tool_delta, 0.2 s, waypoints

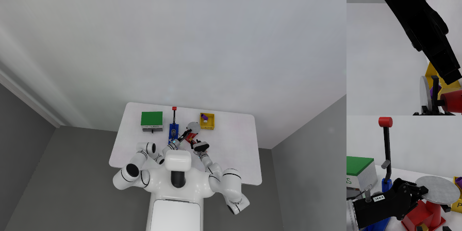R 159 1252 510, -20 58 79, 97 0 24, 35. L 132 1247 597, 71 11 70, -8 99 -7, 6. Camera 1379, 0 86 51, 100 0 0

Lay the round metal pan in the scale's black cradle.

R500500500500500500501 L497500500500500500494
